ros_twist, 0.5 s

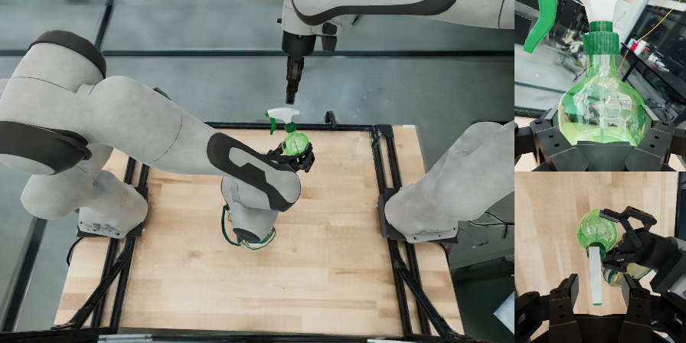R 210 -59 402, -39 6 -92, -92 9 39, 44. L 146 -89 243, 88 -40 -25, -27 -86 43, 73. Camera -309 16 1024, 43 1 -90, 2 -100 0

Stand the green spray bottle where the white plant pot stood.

right_twist: {linear: {x: -0.038, y: 0.005, z: -0.099}, angular: {x: -0.02, y: 0.03, z: 0.01}}
right_gripper: {position: 0.045}
left_twist: {linear: {x: 0.000, y: 0.000, z: 0.000}, angular: {x: 0.00, y: 0.00, z: 0.00}}
left_gripper: {position: 0.033}
